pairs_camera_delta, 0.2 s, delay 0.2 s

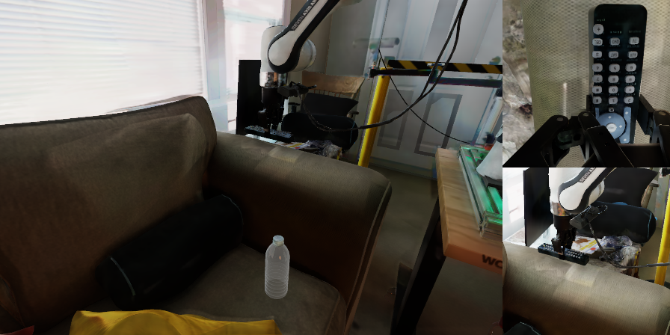R 73 -127 913, 0 91 41, -61 33 -72, 43. Camera 469, 1 -91 -42

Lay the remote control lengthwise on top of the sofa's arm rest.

position x=-7 y=+17 z=+15 rotation rx=+0.9 ry=+0.5 rz=+0.6 grip=-41
